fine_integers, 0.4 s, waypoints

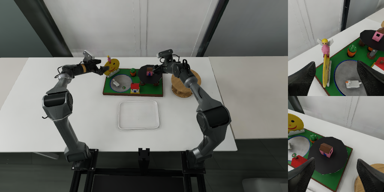R 465 -126 247, 69 29 -66, 39 -92 0, 79. L 526 236 193, 63 -65 -43, -70 -71 5, 79. Camera -137 -21 907, 52 0 -86, 0 -100 0
46544,-12560,24664,-26756,-5410,-12013,7930,52611,23567,19346,21776,-8550,13413,7941

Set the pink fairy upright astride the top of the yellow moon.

46534,-12532,24644,-26746,-5485,-11962,8024,47851,24198,20924,23467,-7745,11998,8021
